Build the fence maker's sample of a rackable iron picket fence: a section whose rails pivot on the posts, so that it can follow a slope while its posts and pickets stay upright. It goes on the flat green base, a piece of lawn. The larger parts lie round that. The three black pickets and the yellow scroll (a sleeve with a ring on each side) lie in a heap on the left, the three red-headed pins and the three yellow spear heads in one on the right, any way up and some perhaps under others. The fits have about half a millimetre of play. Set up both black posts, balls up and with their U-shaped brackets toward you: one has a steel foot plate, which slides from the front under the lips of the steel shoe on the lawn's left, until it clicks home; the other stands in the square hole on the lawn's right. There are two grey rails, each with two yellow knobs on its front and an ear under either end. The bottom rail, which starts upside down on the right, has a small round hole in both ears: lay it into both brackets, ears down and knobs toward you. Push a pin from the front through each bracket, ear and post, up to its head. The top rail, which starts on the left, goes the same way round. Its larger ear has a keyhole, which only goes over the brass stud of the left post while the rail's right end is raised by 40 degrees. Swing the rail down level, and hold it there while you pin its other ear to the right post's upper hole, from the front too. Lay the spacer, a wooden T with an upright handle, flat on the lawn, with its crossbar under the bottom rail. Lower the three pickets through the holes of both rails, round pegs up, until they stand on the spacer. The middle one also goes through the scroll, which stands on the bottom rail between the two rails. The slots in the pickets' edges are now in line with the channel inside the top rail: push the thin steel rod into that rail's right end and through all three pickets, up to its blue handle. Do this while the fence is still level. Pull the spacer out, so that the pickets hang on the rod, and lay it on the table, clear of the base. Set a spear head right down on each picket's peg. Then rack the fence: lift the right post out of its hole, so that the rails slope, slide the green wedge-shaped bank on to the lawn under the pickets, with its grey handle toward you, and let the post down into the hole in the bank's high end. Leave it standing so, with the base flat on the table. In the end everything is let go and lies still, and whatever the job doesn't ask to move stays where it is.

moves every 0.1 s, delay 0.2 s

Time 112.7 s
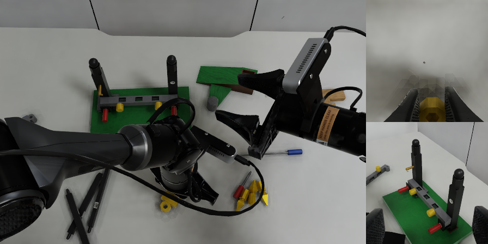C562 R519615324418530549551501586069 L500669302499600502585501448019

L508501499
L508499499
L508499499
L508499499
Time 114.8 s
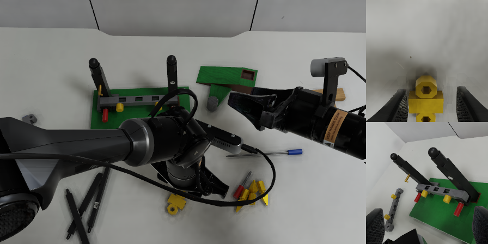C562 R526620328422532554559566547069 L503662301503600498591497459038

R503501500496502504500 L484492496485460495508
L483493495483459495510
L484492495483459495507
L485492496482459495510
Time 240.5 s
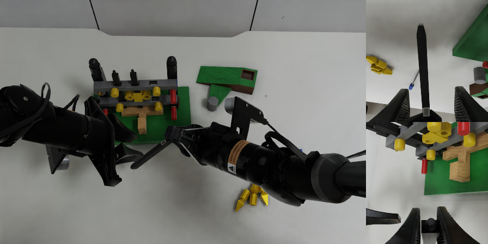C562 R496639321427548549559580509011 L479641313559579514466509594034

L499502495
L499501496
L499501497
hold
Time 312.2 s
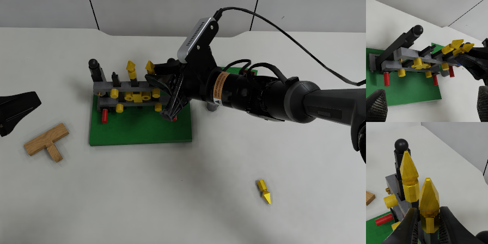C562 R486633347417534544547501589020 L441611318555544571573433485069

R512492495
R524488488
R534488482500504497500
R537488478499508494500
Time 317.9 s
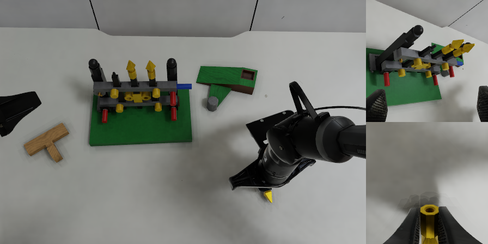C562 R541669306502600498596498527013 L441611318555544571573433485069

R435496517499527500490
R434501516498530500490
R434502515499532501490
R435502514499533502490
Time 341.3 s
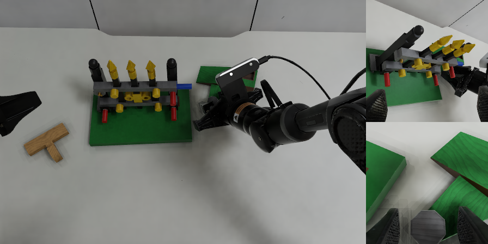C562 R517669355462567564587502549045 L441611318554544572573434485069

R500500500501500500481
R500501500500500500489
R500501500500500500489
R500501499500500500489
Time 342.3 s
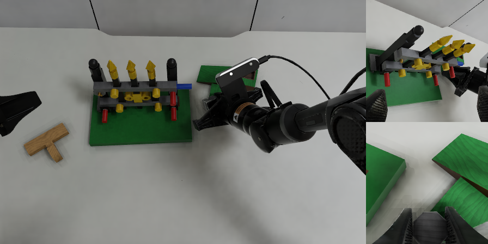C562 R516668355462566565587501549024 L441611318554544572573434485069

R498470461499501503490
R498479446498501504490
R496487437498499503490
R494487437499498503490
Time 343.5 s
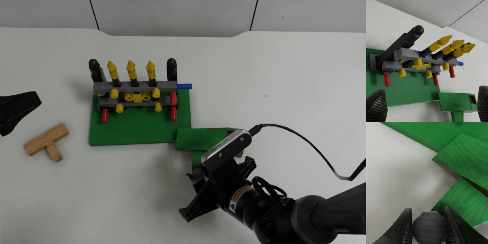C562 R505660306451567556578505563024 L441611318554544572573434485069

R486516489503496500490
R491512498502499502490
R495506501501501503490
R496502501
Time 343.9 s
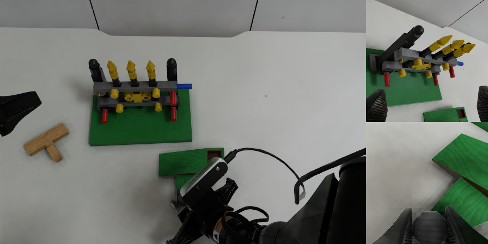C562 R499668297449567553572499570024 L441611318554544572573434485069

R498502500
R498502499
R498502499
R498502499
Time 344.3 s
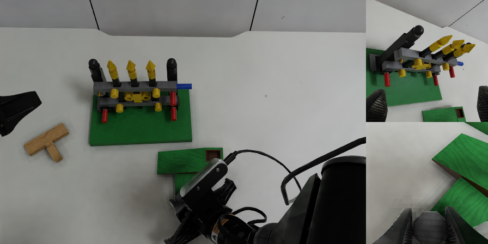C562 R498668298448565555573500569024 L441611318554544572573434485069

R499502499
R500502499
R500502499
R500501499
hold
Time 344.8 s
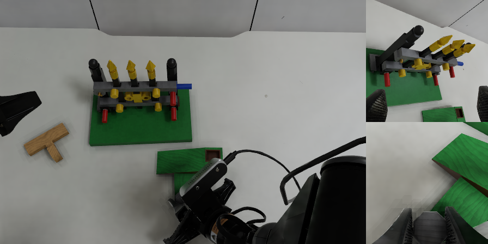C562 R498668298448565555573501568024 L441611318554544572573434485069

R500502499
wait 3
R500501499500500500514 L515514490496502508500
R500500500 L531528480492505516500
R500499500500500500510 L540540471491508520493
R499496502 L540546468492510521493
R507488494 L537545469495511520492
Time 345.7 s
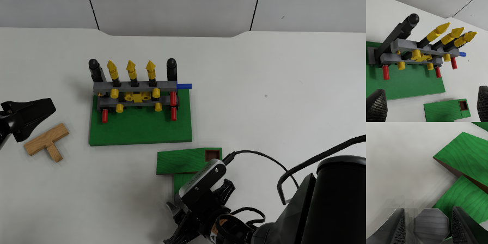C562 R498669298448566554572500569036 L448615315553551568579440484068

R515479487 L536543471498513520500
R521468495501503504500 L536541472502514519494
R524462507501505507500 L536542473505516519500
R520460528503506510500 L537544472509517519494
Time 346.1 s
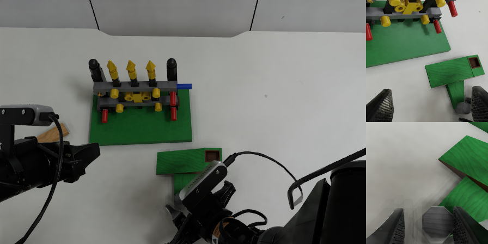C562 R498666295446565553571502570037 L463627304551564557586456473058

R515459544504506513500 L539545472512519519495
R511459551506504513500 L541543472516520516494
R508458553508502512500 L544540472519522513495
R505456554511499511500 L543539477519520508494
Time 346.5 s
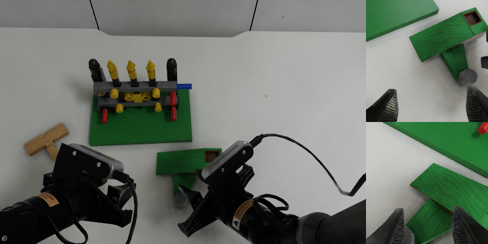C562 R505654305444559558575507565037 L476642294547571552585478453051

R505455555512498509500 L543538482518518504500
R505454554514496506500 L534528494512512501500
R506454554515495504500 L526518503507507498500
R502459552515494502500 L516508505503504498500
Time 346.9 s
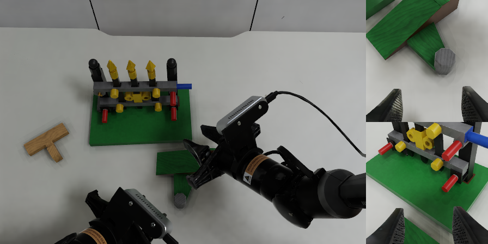C562 R506643323438546563574509566037 L489656287550567555575498434045

R498463551515494500500 L508503502502503498500
R492480538509496500500 L504501500
R489494525504498500500
R493500512
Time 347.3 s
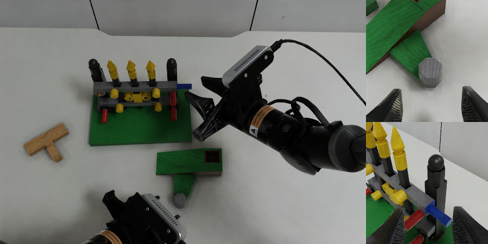C562 R506631341432534565569500572037 L494660288553564555573499432045

R497499505
R499496501
R499494501
R500494501
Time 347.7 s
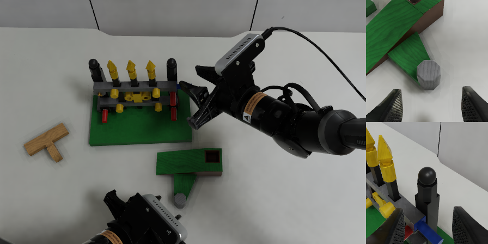C562 R504632345432534564568498573037 L495660288554564555572499431045

R500494501
R500495501
R500495501
R500495501
R500496501
R500496501
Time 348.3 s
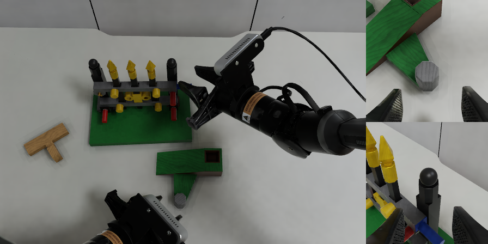C562 R504632345432534564568498573037 L495660288554563555572499430045

R500496500
R500497500
hold
hold
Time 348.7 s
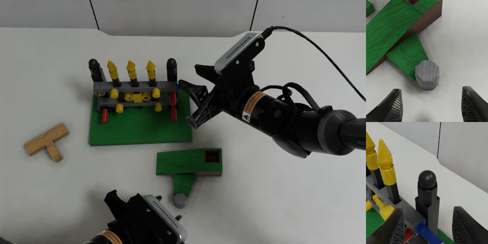C562 R504631345432534565568498573037 L495660288554563555572500430045

hold
L505506507
L509512513499501501500
L512511514
L515508512
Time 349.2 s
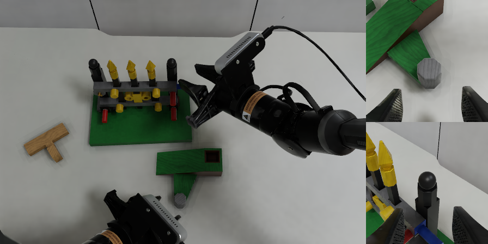C562 R504631345432534565568498573037 L494661289553564555572500430045

L514507510
L514506510
L512503509
L511502508
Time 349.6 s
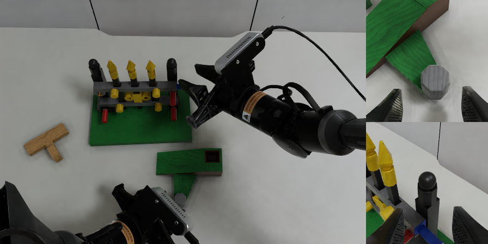C562 R504631345432534565568498573037 L497666293553566554571500430045

L511502507
L511502507
L511502507
L511501506
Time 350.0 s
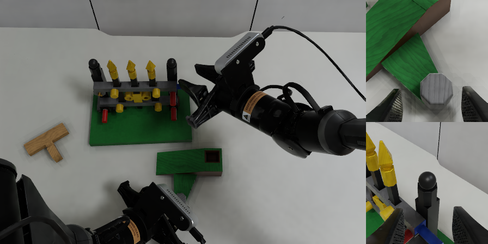C562 R504631345432534565568498573037 L499668295553566554571500430045

L509499504
L507497503
L506497503
L506497503
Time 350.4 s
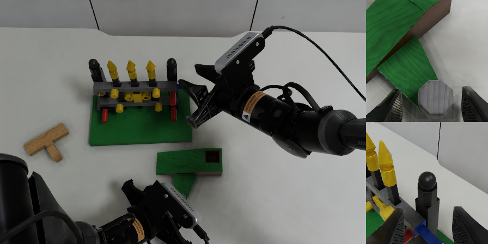C562 R504631345432534565568498573037 L500669296553566554571500430045

L506497502
L505497502
L503498501
hold
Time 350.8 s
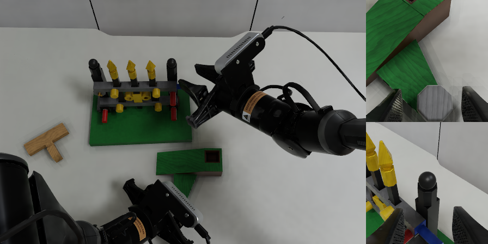C562 R504631345432534565568498573037 L501669296554565554571500430045

hold
hold
hold
L500500500500500500467
L500500500500500500467
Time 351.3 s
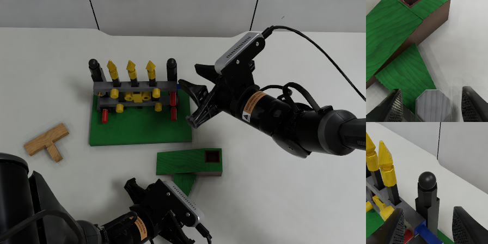C562 R504631345432534565568498573037 L501668296554565554571500430045

L500500501500500500482
L500500500500500500489
L500500500500501500489
L500500500500501500489
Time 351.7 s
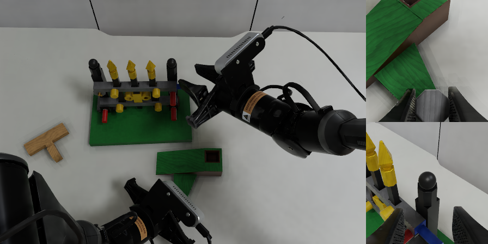C562 R504631345432534565568498573037 L501668296554565554571500430024

hold
hold
hold
hold
R492503507
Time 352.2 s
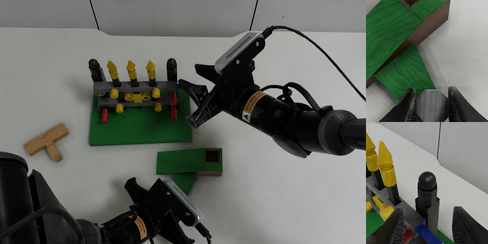C562 R504631345432534565568498573037 L501668297554565554571500429024

R486504513
R485506514
R487511513
R490514511
R491513510499501498500
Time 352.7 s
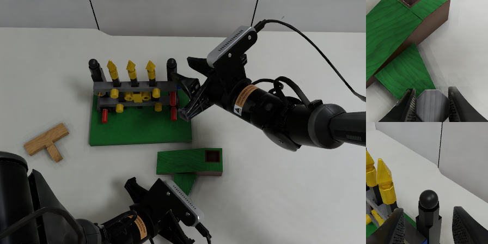C562 R499630349431531565568498573037 L501668297554565554571500429024

R493512508
R494511507
R494511507
R494511507
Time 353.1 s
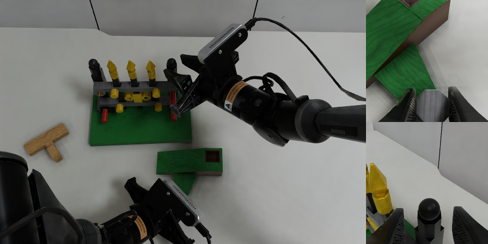C562 R496631351431531566569499572037 L501668297554565554571500429024

R494512507
R496511506
R498511504
R499510502
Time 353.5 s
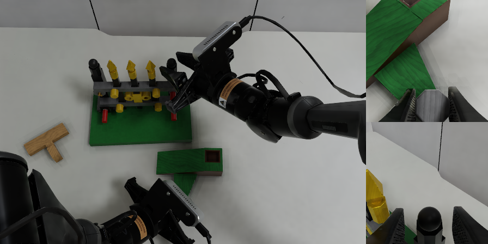C562 R494632353431530566569499572037 L501668297554565554571500429024

R500510501
R500509501
R500509501
R500507501
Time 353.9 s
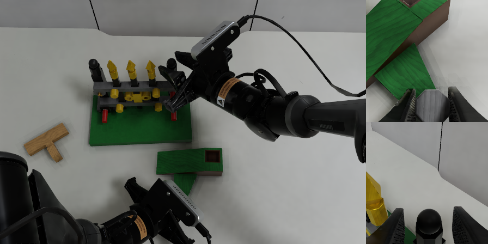C562 R494632354431531566569499572037 L501668297554565554571500429024

R500505500
hold
hold
hold
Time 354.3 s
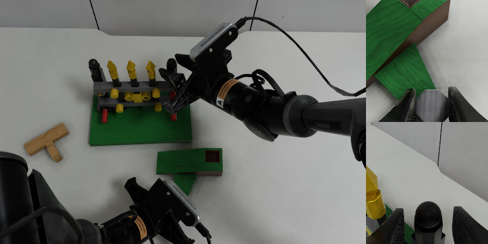C562 R494634354432533566569498572037 L501668297554565554571500429024

hold
R500500500500500500472
R500500500500500500472
R500500500500500500485
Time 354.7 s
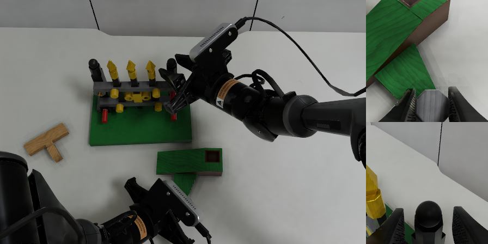C562 R494635354432533566569498572031 L501668297554565554571500429024

R500500500500500500490
R500500500500500500490
R500500500500500500490
hold
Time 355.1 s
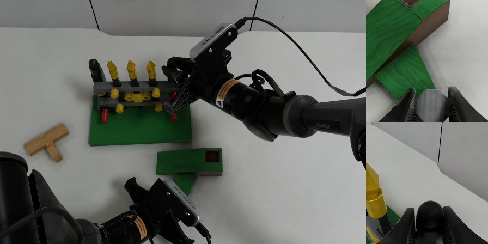C562 R494635354432533566569498572020 L501668297554565554571500429024

hold
R500499502499500500490 L500491500
R501497504497499500490 L500483500
R501496506496499500490 L490475507501499500490
R501495506496499500490 L480472514
R501492504 L463480525501496501490
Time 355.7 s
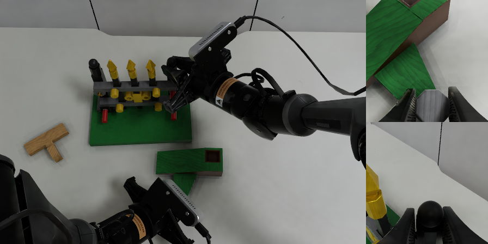C562 R494635355432534565569499573020 L501666296555565553570499429024

R501488502 L452490530501496501490
R500482500 L458501526500496500490
R499477499 L468507520500497499490
R498471500 L487503511
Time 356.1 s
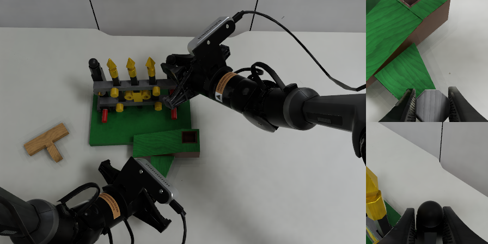C562 R493635356432537563568501573020 L488661304550566556574501433024

R497466500 L497501505
R495464500502500502490 L502498502
R494463500502499503490 L502498502
R495468500503499503490 L502498502
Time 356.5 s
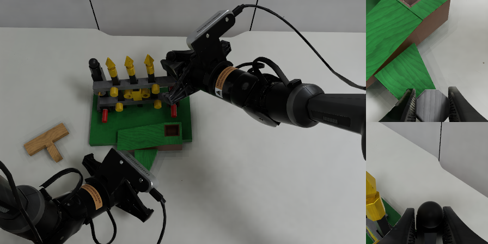C562 R493631356433540563569501573020 L482662308549565557576500434024

R496473500504499504490 L502498502
R496478500504499504490 L502499501
R497479500504499504490 L502499501
R497479500504499504490 L501499501
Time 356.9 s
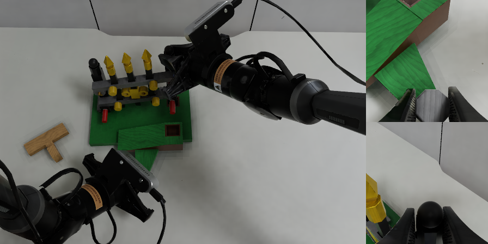C562 R493628356433541562569501573020 L482662308550565557575500434024

R497480500504499504490
R497482500503499503490
R497486501503499503490
R498491501
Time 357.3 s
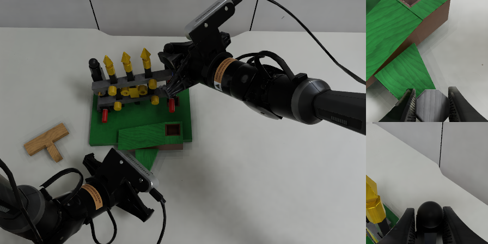C562 R493626356433539563569501573020 L482662308550565557575500434024

R499496500
hold
hold
hold
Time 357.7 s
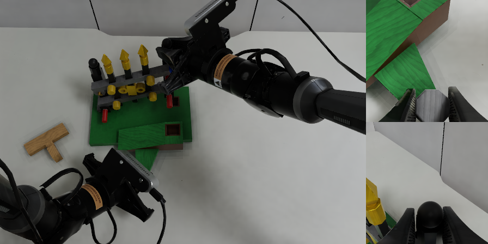C562 R492623356432537563568501573020 L482662308550565557575500434024

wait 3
L500501509
L500502518
L500503524500499500490
L499505525
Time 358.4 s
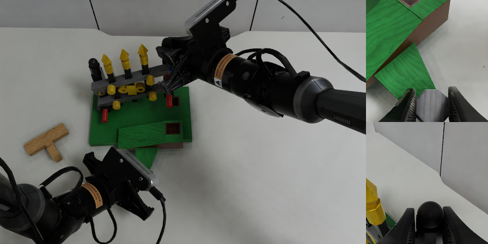C562 R492623356432536563568501573020 L482662310550564558576500434024

L498506524
L498507524
L498505522499500502490
L498504520
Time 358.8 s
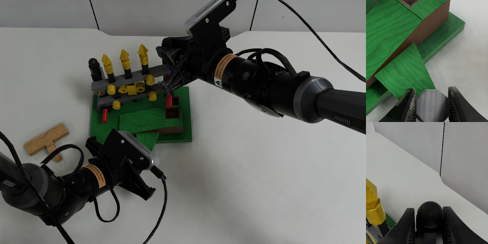C562 R492623356432536563568501573020 L482663319550563559576500436024

L498504511
L499504510
L498504509
L499503511
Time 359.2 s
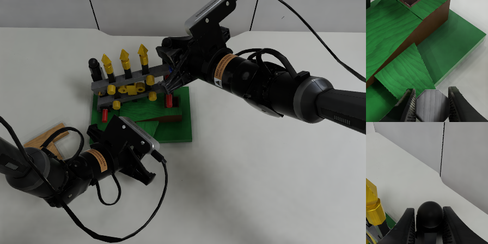C562 R492623356432536563568501573020 L482663325549564559577500436024

L498502508
L499502506
L499502506
L499502508
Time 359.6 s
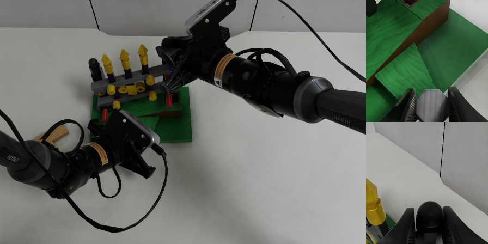C562 R492622356431536563568501573020 L481663328549564559577500436024

L499502508
L499503507
L499503504
L499503501
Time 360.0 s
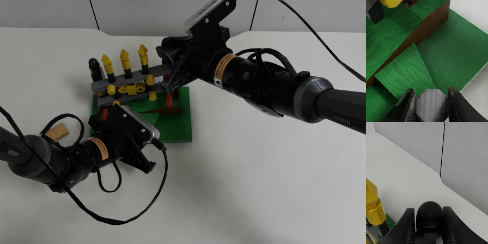C562 R492622356431536563568501573020 L481663331549564559577500436024

L499502500
L499502500
L499502500
L499502500
hold
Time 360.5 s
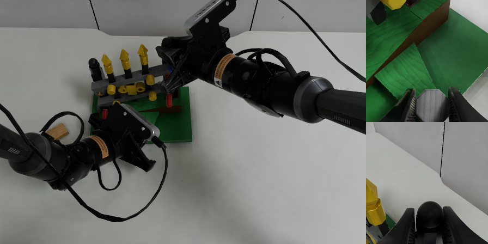C562 R492622356431536563568501573020 L481664331549564559576500435024

hold
hold
hold
hold
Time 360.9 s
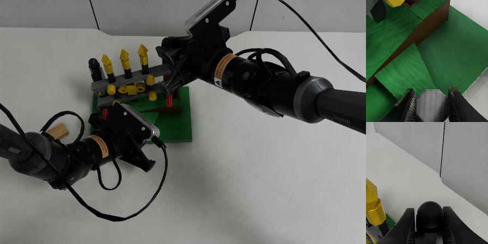C562 R492622356431536563568501573020 L481664331549565558576500435024

R501502500499500499490 L500501500
R501503500 L500503500
R502503500 L500502500500500500514
R502504501498500499490
R503505501 L499501500500500500509
R503505501498500498490 L499502499
R503504501 L499502499
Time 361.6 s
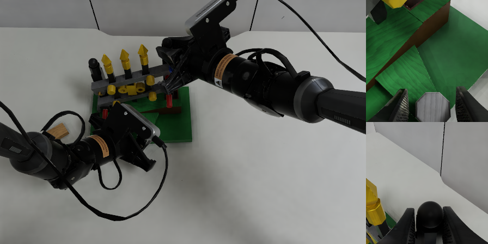C562 R492623356431537563568501573020 L481664332549565558576500435036

R503504502 L499502498
R503503502 L499502498
R503502502 L499501499
R503502502 L499501499
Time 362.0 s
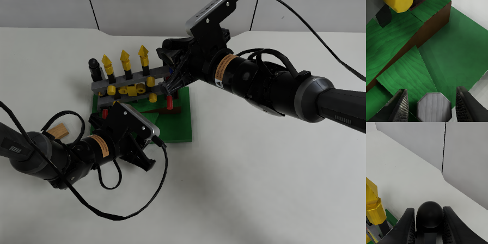C562 R492623356431537562568502574020 L481664332549565558576500436036

R503502502 L499501499
R502501502
R501501502
hold
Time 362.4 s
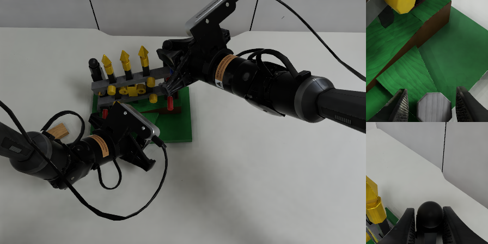C562 R492624355431538562568502574020 L481664332549564558576500435036

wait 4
R500499500
R500497499499500500490
R501499499
R501501499
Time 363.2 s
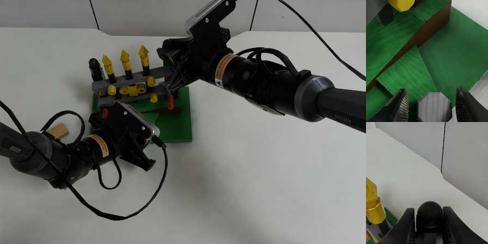C562 R492624356432539562568501574020 L481664332549564558576500435036

R501501500
R502502500
R501502500
R501502500
R501502500
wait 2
R501502499
hold
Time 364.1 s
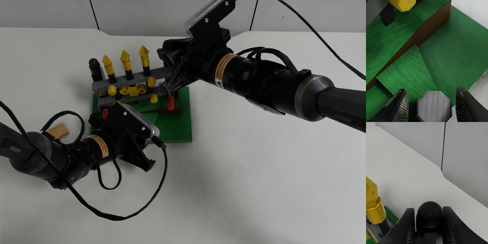C562 R492624356432539562568502574020 L481665332549565558576500435036

R501502499
hold
hold
hold
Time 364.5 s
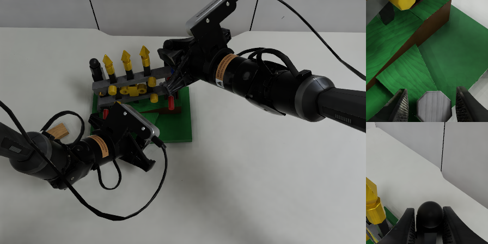C562 R493624356432539562568502574020 L481665332549565558576500435036

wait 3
R500501500
R500502500
R500504500
R500504500
R500505500
